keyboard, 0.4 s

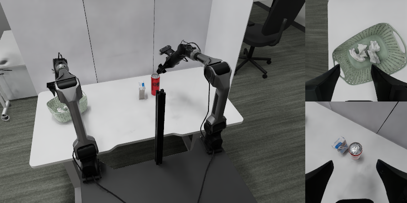R 69 776 1150, -45 79 42, 68 -1 74, 93. L -508 852 1009, -25 96 10, 93 21 31, 66. Camera 1013, 0 67 74, 100 0 0

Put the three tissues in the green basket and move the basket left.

esc
